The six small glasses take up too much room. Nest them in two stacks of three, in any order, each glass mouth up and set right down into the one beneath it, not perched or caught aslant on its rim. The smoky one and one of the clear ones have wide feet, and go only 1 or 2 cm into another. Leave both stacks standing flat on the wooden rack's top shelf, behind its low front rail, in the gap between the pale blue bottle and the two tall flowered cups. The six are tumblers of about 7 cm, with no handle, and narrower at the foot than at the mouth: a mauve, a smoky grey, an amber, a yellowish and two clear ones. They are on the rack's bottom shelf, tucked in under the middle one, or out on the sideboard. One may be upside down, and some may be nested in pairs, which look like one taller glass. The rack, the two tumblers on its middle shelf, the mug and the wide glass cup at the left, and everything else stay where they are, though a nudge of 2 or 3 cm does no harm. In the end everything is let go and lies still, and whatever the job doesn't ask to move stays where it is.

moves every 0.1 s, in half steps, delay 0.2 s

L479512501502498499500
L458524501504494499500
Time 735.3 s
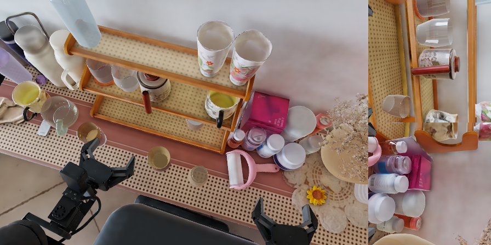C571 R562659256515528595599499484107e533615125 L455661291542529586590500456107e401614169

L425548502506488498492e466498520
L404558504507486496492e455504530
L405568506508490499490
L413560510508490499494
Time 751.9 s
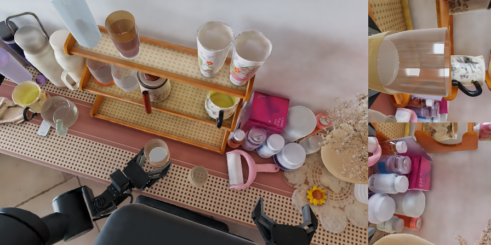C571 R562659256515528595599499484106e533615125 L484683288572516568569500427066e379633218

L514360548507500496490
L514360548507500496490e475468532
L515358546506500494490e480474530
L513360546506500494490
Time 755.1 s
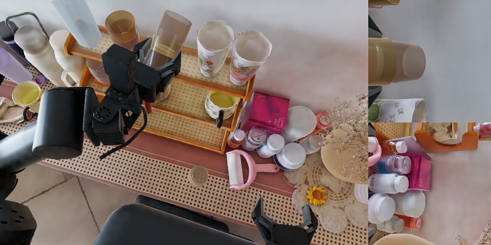C571 R562659256515528595599499484106e533615125 L490612334544515589590501455065e389632263

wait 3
L492496488
L482494477502504499490
L465502463503512497490
L450512458504516499490
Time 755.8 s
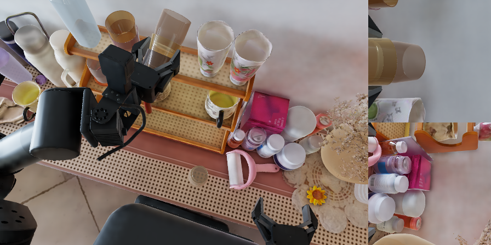C571 R562659256515528595599499484106e533615125 L489610332545513588589501455065e387630261

L433542451504520501490
L427566444504522499490
L417586435500518500490e448448305
L405594422500514500490e471450284
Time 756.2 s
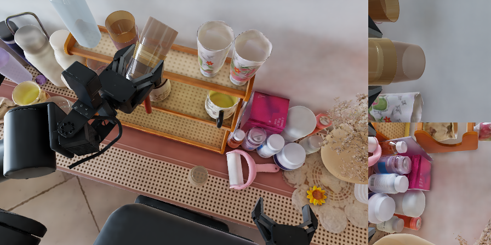C571 R562659256515528595599499484106e533615125 L480608325556505583583501444065e372620245

L396604416496504501490e493444287
L393612420491494505490e508436310
L405616437485486507490
L420606451487484504490
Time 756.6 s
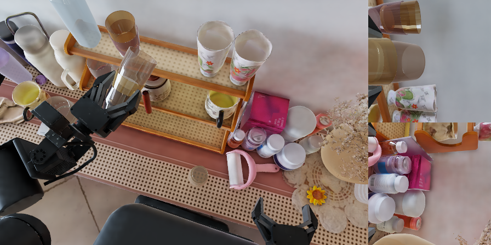C571 R562659256515528595599499484106e533615125 L466620313562500578578502438065e368614215

L432604461488482502490
L436604466489480504490
L439602474491480503490
L439602476490480501490
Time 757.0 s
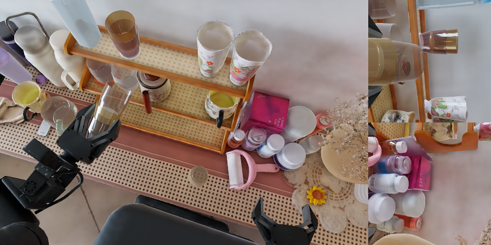C571 R562659256515528595599499484106e533615125 L451639303554506584584502446065e372608195

L441604480490482501490
L444602483491482503490
L449594485492482503490
L451586487492482503490
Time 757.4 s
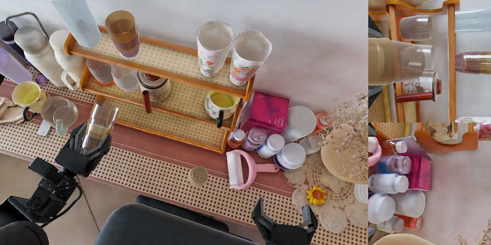C571 R562659256515528595599499484106e533615125 L439659299542512590590501457065e378611188

L458574489494484502490
L465562489494488500490e529528486
L474546492496490499490
L479536492497492499490
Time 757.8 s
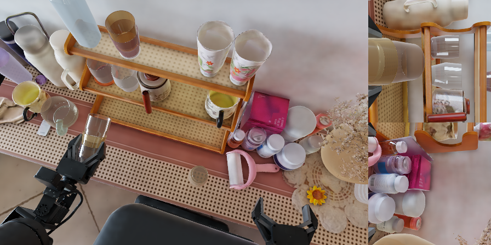C571 R562659256515528595599499484106e533615125 L431673297533516593594501466065e383616186

L490520495
L497510497
hold
L499504498
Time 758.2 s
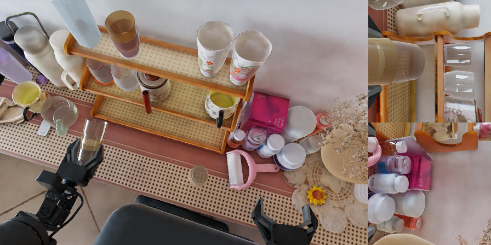C571 R562659256515528595599499484106e533615125 L427680296529518594596501471065e386620184

L499504498
L499504496
L499502498
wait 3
L500512500494500502490
L500522500491500503490
L503526503485500505490
L504530507481500506490
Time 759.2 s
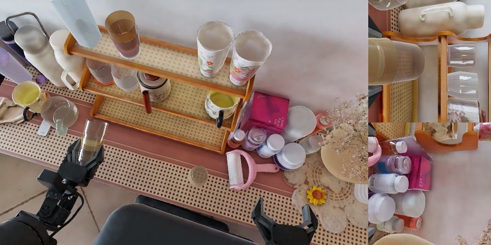C571 R562659256515528595599499484106e533615125 L427682296528521594596500471065e386620185

L504524507479502507490
L503522508479500507490
L503518508479500507490
L504520505477502508490
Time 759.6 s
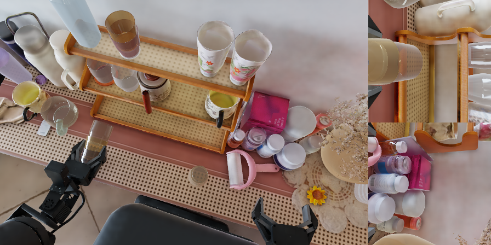C571 R562659256515528595599499484106e533615125 L427689296527536590596500472065e383618187

L503518501477502508490
L502516499477502508490
L499512498484502508490
L499510498487502506490
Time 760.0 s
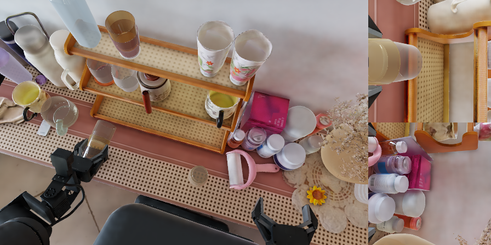C571 R562659256515528595599499484106e533615125 L428693298525549584596500472065e379616190

L499508496491500503531
L499506496496500501531
L497504497498500501524
L497504497499500503507
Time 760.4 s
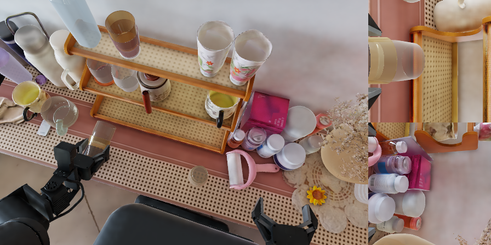C571 R562659256515528595599499484106e533615125 L428694298524557579596500471078e376615193

L497506497
hold
hold
hold
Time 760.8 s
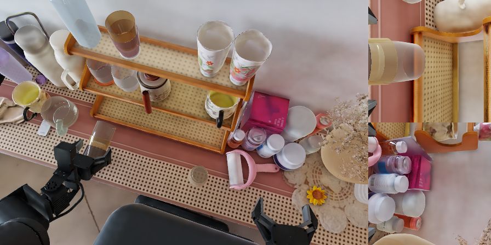C571 R562659256515528595599499484106e533615125 L428694298523557579596501471094e376615194

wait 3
L499502498489500504500
L499504496477500506500
L499502498467502509500
L499498498464502512500
L502492506465502514500
L503492509462502513500
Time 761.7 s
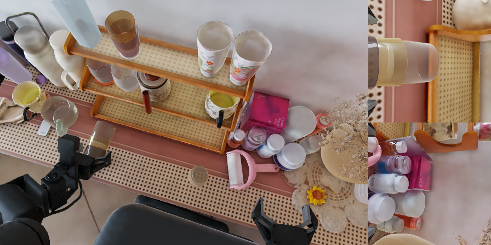C571 R562659256515528595599499484106e533615125 L427698295519574564596500472094e373614200

L504492513464502512495
L500492519465502514495
L499496515464502512494
L498496520466502511500
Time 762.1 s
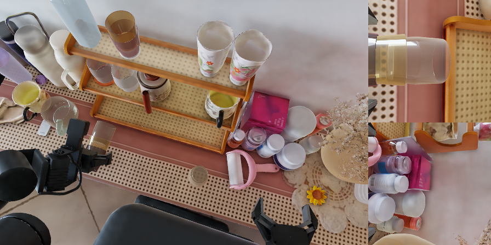C571 R562659256515528595599499484106e533615125 L427699292511592537596500472092e369618216

L499500515473500509500e501500592
L499500515480500509500e503496573
L503500508489500504463
L499496511500502500463
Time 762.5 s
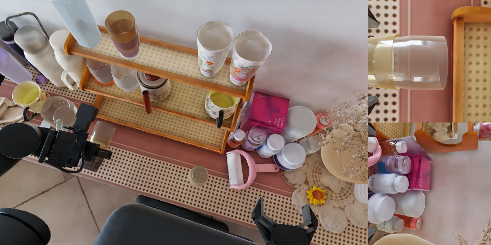C571 R562659256515528595599499484106e533615125 L426699292504599514596500472088e369619235

L501498504502502499473
L501498502500500500486
L504498499500500500486
L503498501500500500486
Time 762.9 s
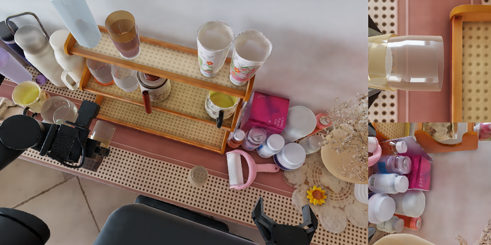C571 R562659256515528595599499484106e533615125 L426699293503599511596501471065e369619239

hold
hold
hold
hold
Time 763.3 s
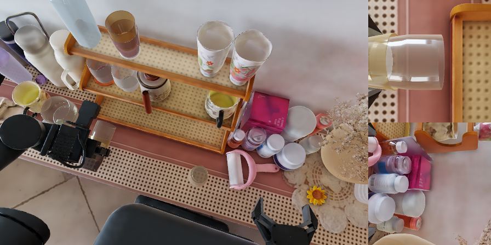C571 R562659256515528595599499484106e533615125 L426699293502599511596501471065e369619239

hold
L501496502509500497490
L501492504519500494490
L503484497528500489490
L504478492534500489490
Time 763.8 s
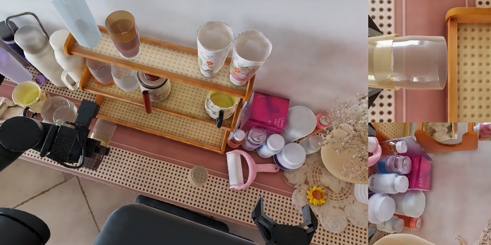C571 R562659256515528595599499484106e533615125 L426698295504599517596501471065e369619235

L504470488540498487490
L506466492545500483490
L506464492547500482490
L506466485546500485490
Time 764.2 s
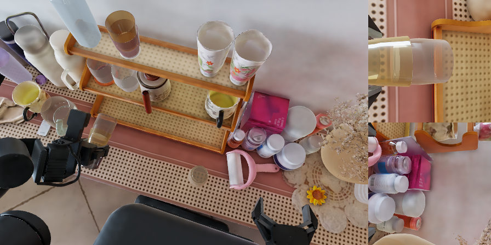C571 R562659256515528595599499484106e533615125 L427694296511591540595502470065e371621217

L508472480545502483490
L510476480544504481490
L507482483543504484490
L508482487543502484490
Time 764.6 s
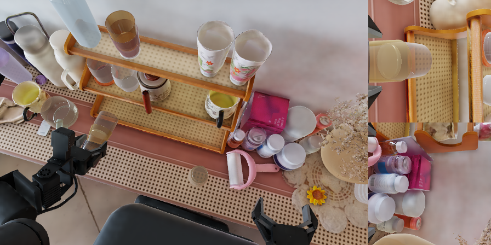C571 R562659256515528595599499484106e533615125 L429684298524564573595501468065e377613192

L512480492544504481490
L512480498546504480490
L510482505544504481490
L513484506544506481490
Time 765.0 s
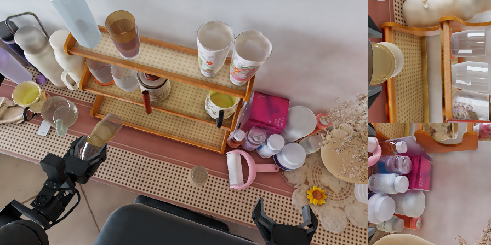C571 R562659256515528595599499484106e533615125 L432678297533533588593501464065e384615183

L511486509539506485490
L511492509532504487490
L509490509526504489490
L509492508520504489490e507536534
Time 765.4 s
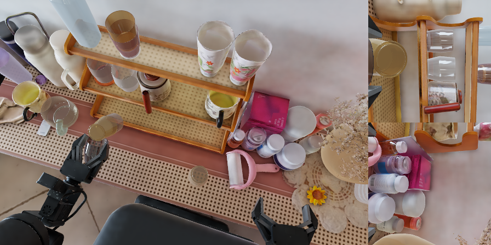C571 R562659256515528595599499484106e533615125 L434674297539501592592501461065e392627185

L506496506511502494490e496516525
L505500503
hold
hold
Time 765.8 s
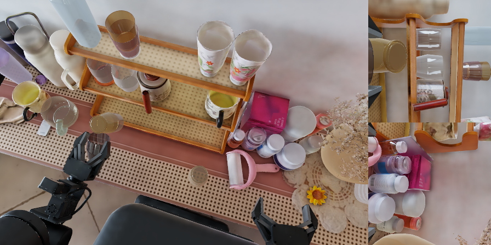C571 R562659256515528595599499484106e533615125 L435673298541489591591500459065e394633189

hold
R478500509500492500500
R456500521498484501500
R420498537498470501494e584522506
R396496549500460500494e603538518
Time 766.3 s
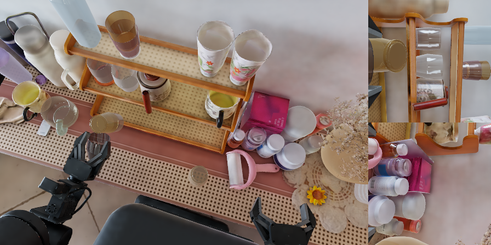C571 R561659256514528595599499486106e534615125 L435673298541488590591500459065e394633190

R379496555500452500492
R378494557500454500495
R379490559500454500494
R377488560501454502500
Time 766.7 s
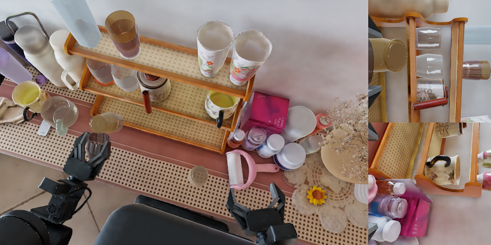C571 R539661266486531594599499515099e550624130 L435673298541488590591500459065e394633190

R379488561502454499494
R379490559502454499495
R379490559502456499494
R376490558501458497500
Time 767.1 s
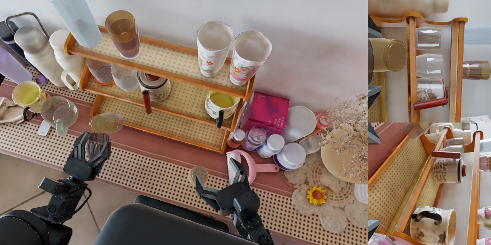C571 R514661276456533583589501546093e559641148 L435673298541488590591500459065e394633190

R373490555501460497495
R370488554501462497500
R368492548501468497495
R365492545501470497500
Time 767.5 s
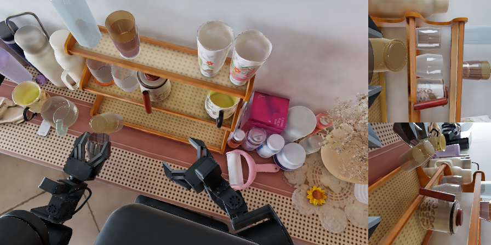C571 R489661287434535567571501570087e559653174 L435673298541488590591500459065e394633190

R363498543499470498495
R367498549501472497500e460494633
R385504549501478497495e468484620
R403508551501484497500
